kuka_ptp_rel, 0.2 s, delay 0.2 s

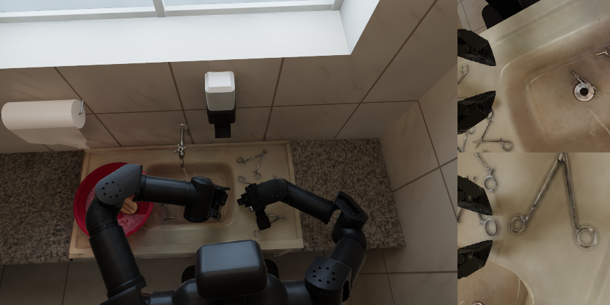R joints -48 -40 71 -100 62 -44 66, 384 -107 18, 20 6 -98, -26 97 0, 42. L joints -102 22 -115 -119 -126 -56 28, 326 12 122, -5 -12 -99, 92 -40 0, 43. Camera 70 -10 1346, 38 -2 -92, -8 -100 -1

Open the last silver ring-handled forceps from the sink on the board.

R: PTP_REL {A1 -2.39, A2 -1.50, A3 -1.68, A4 -3.79, A5 -7.06, A6 -0.25, A7 5.67}
R: GRIP(43.4)
L: GRIP(43.4)
